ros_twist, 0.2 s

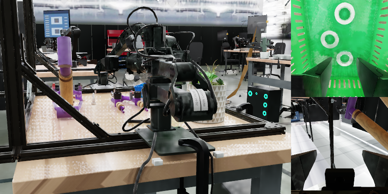R -79 -240 211, -49 87 2, -87 -49 -1, 80. L 206 10 24, 1 -2 -100, -93 -37 0, 31. Camera -283 -1223 269, 30 94 -17, 95 -30 0

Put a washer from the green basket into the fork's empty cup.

right_twist: {linear: {x: 0.000, y: 0.000, z: 0.000}, angular: {x: 0.00, y: 0.00, z: 0.00}}
right_gripper: {position: 0.080}
left_twist: {linear: {x: -0.004, y: 0.000, z: -0.002}, angular: {x: 0.02, y: 0.02, z: -0.01}}
left_gripper: {position: 0.030}
